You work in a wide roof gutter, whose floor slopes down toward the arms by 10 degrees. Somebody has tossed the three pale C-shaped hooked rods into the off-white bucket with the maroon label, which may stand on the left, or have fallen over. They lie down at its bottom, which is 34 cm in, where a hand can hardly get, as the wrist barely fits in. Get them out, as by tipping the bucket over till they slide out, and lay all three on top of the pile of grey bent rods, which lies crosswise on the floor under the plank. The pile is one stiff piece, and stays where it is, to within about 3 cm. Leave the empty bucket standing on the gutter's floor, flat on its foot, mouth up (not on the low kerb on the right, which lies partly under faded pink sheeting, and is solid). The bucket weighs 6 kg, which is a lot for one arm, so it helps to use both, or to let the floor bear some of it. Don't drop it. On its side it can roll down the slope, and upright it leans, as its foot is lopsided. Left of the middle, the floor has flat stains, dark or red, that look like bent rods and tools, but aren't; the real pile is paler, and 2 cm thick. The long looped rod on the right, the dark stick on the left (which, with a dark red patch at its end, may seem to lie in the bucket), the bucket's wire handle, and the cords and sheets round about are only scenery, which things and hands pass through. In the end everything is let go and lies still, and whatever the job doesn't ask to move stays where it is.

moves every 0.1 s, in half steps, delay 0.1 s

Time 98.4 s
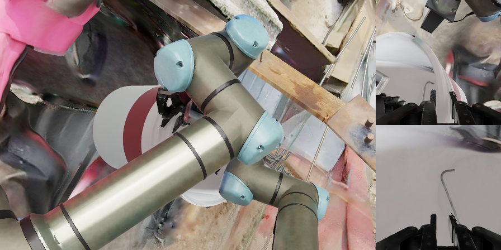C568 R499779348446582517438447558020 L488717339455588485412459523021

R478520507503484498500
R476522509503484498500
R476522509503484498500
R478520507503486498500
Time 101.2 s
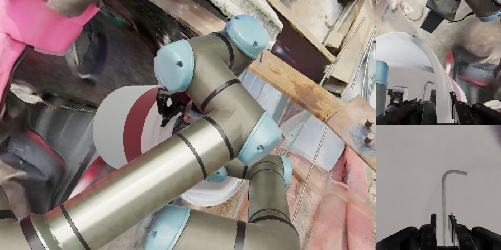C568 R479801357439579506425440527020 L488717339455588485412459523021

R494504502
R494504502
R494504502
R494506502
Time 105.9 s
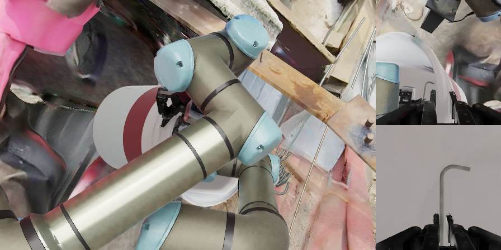C568 R473807359441580506423442527012 L488717339455588485412459523021

R498502501
R497502500
hold
R499502498
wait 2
R499502498
R497502500
R497502500
R498502501
R500502500
hold
R500502500
hold
R498502501
hold
R498502501
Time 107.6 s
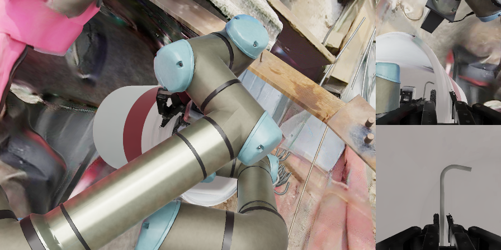C568 R472807359441580506423442527012 L488717339455588485412459523021

hold
R497502500
hold
R500500500
hold
R502500499
R502498499
R502496496
R503496498
R502496499
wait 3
R500498503
R498500501
hold
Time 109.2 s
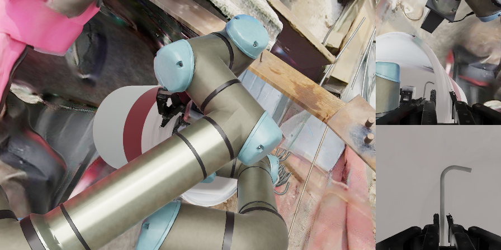C568 R472807359441580506423442527012 L488717339455588485412459523021

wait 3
R498504501
R497504502
R497504502
hold
hold
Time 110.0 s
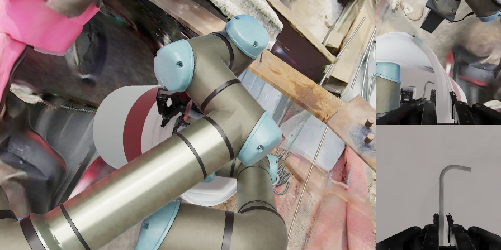C568 R472807359441580506423442527012 L488717339455588485412459523021

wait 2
R498502501500500500488
R498502501500500500488
R498502501500500500488
R502498499500500500494
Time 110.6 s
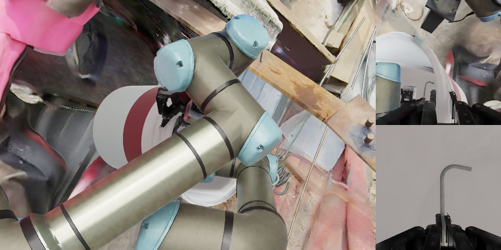C568 R472807359441580506423442527006 L488717339455588485412459523021

R500498500500500500494
R502498499500500500494
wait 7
R500498500
R502492499
R502488499
R509482495
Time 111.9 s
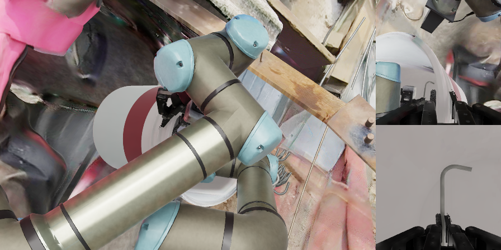C568 R472806359441580506423442527006 L488717339455588485412459523021

R517480492
R526474487
R529470485
R534466481
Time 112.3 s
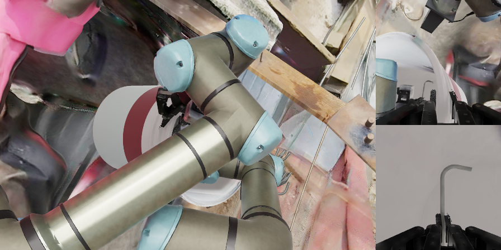C568 R476802357441580506423442527006 L488717339455588485412459523021

R536464481
R524478489
R510490497
hold
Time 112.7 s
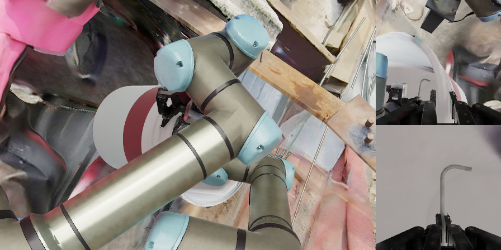C568 R480797354441580506423442527006 L488717339455588485412459523021

hold
R503482498502506499494
R508462494503512500494
R514448489503516500494
R518450488503516500494
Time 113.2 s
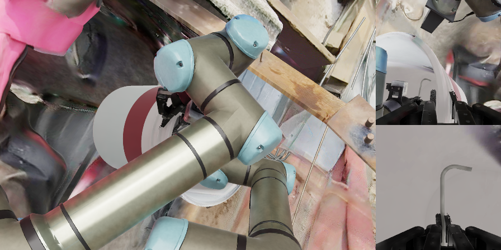C568 R482792353441580510425441530006 L488717339455588485412459523021

R520452487502518499494
R522452485502518499494
R526454485502520499494
R529454482500520497494
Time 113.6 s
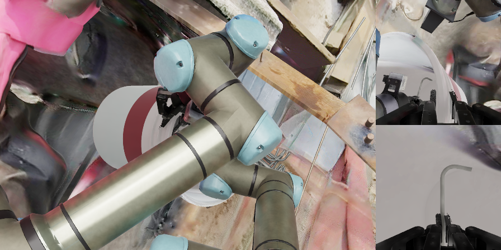C568 R485784350443581517428442538006 L488717339455588485412459523021

R532454482499524498494
R534454481499524498494
R536456481498526501494
R538456480500526500495
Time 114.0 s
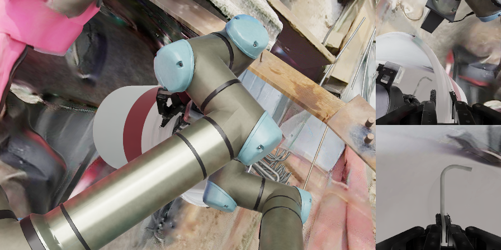C568 R491775346447581525435442549006 L488717339455588485412459523021

R541456481498528501494
R542454479499528498494
R545456480498530501494
R545456480498530501494
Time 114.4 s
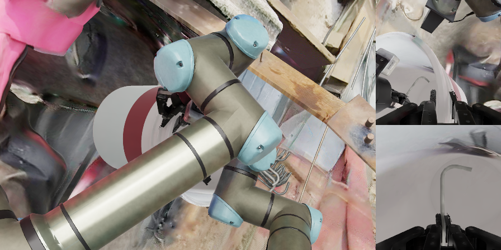C568 R499767343453581533444443561006 L488717339455588485412459523021

R546458481498532504494
R546456481498530504495
R546462481499530506494
R548464483498530507494
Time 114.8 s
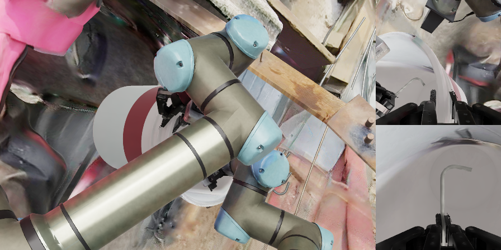C568 R507760339458581541459442571006 L488717339455588485412459523021

R540474489496526508494
R533480494497522510494
R528486493497518510494
R522488495498514507495
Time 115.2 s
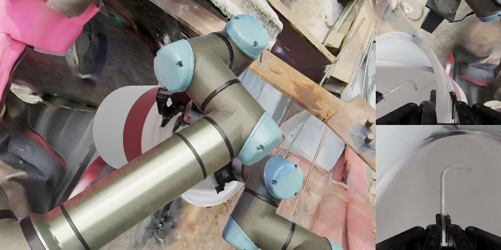C568 R513756337460579545472442576006 L488717339455588485412459523021

R523490497496514508495
R524494499497514512495
R533490500497518515495
R524494499497514510495
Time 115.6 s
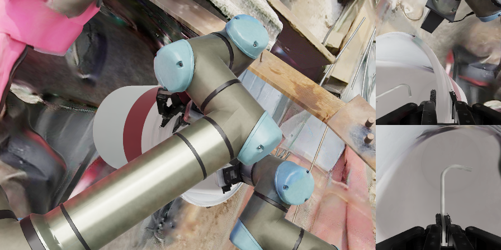C568 R519754336459577548485442580006 L488717339455588485412459523021

R524496499496514511494
R526496500497516515495
R533494500495518519494
R523496500496514514495
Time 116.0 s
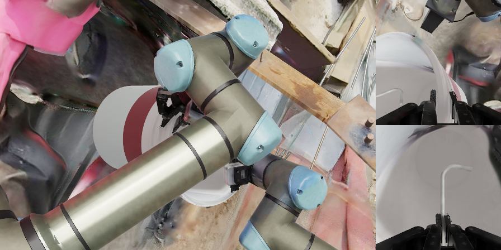C568 R523753336457575551498443582006 L488717339455588485412459523021

R523500500496512514495
R525500503495514517494
R535500503495518522495
R522500503497512515495
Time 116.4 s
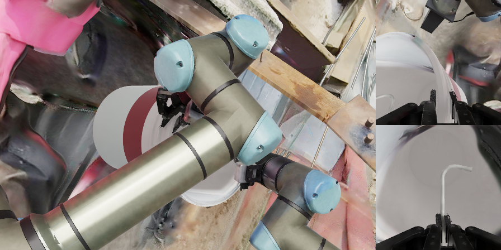C568 R528753336454572552511446584006 L488717339455588485412459523021

R522502503497512515495
R522502503495514517495
R532502502493518523495
R531502504493516523495
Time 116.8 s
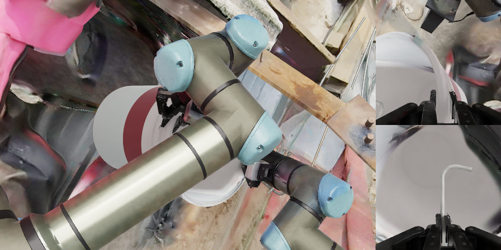C568 R532753336451568555525451584006 L488717339455588485412459523021

R534504504493516523495
R532504505495516522495
R532506505493516523495
R531506506494516525495
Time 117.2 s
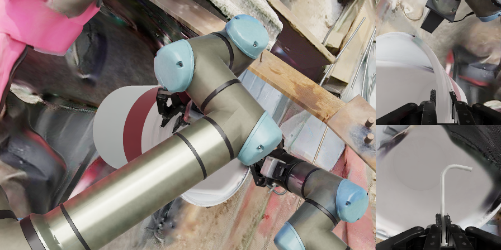C568 R538754337447563557540459582006 L488717339455588485412459523021

R529508505493516523495
R529508505493516523495
R529510508493514523495
R529510508494514525495
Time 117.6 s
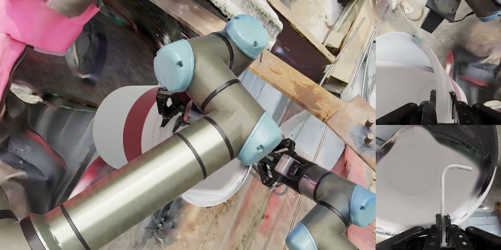C568 R543755338444557560553470579006 L488717339455588485412459523021

R529512508493514523495
R529514508491514525495
R529516510491514525495
R526518510491512525495
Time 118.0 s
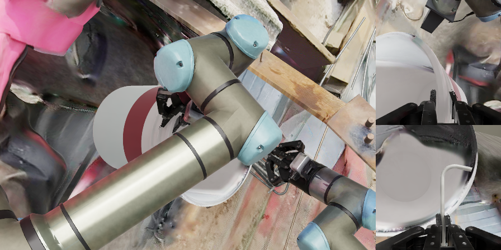C568 R548757339441551562564482575006 L488717339455588485412459523021

R524518511490512523495
R524520511489512522495
R517514509491508515495
R515518509492506512495
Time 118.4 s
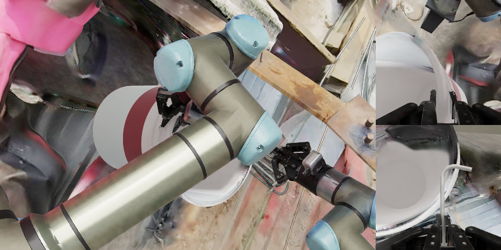C568 R552761341439547564570496571006 L488717339455588485412459523021

R512520511490504513495
R516528513488506517495
R512520511490504513495
R507522509491502507495
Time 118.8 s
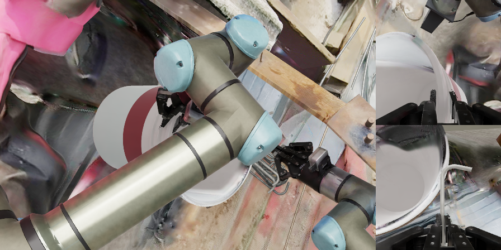C568 R555765343436545562572506569006 L488717339455588485412459523021

R502524512488500504495
R501532514485500504495
R502524512487500503495
R497524510489498499495
